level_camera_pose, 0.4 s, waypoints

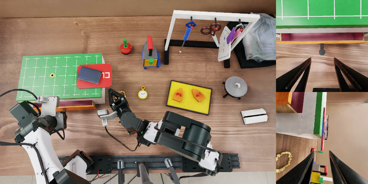R -114 788 259, -54 11 83, -6 -99 9, 35. L -332 812 162, -1 91 41, 100 0 3, 56. Camera 903, 0 95 32, 100 0 0
R472697315446511583494401509035 L417703290499591541600500503056

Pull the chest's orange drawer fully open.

L416711294498591542600500505056
